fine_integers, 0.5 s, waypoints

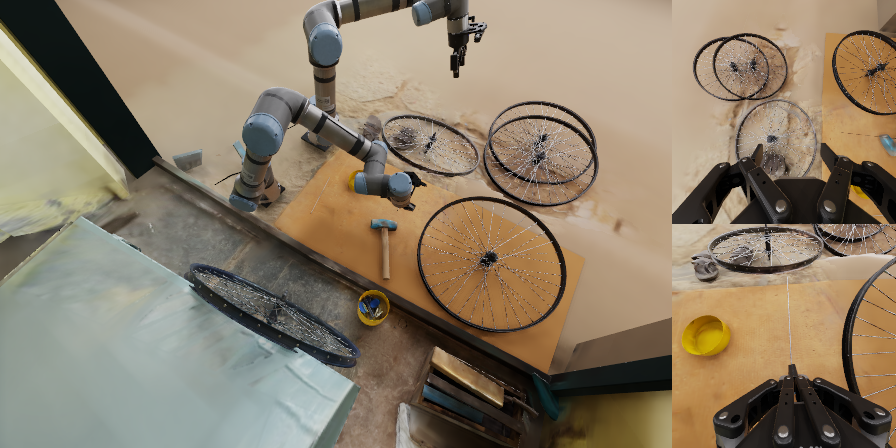R 591 1 137, -4 39 -92, 100 4 -2, 1. L 510 518 438, 34 6 -94, 17 -99 0, 87. Camera 808 -764 1251, -30 41 -86, 81 59 0
59127,141,13739,-19544,-20273,-3729,144,51008,51824,43816,-30488,-2616,-5413,8731

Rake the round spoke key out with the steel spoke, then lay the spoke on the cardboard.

51707,-16006,25416,-26434,-11719,-1884,19,51015,51840,43805,-30488,-2613,-5411,8733
